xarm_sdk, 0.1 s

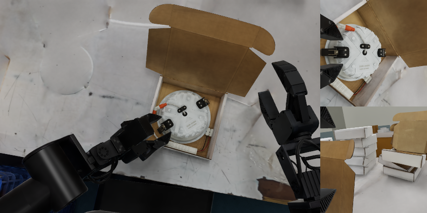R 414 -174 274, 84 41 -35, -35 -9 -93, 103. L 270 30 68, 49 -51 -71, -72 -69 0, 46. Camera 176 14 921, 17 4 -98, 21 -98 0
right.set_servo_cartesian([414.0, -173.8, 274.4, -110.5, 3.9, -65.7])
right.set_gripper_position(850)
left.set_servo_cartesian([270.3, 29.7, 67.8, -180.0, -44.7, -46.1])
left.set_gripper_position(376)

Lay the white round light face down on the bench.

right.set_servo_cartesian([414.0, -173.8, 274.3, -110.6, 3.9, -65.7])
left.set_servo_cartesian([271.4, 27.6, 61.8, -180.0, -44.8, -46.2])
left.set_gripper_position(374)
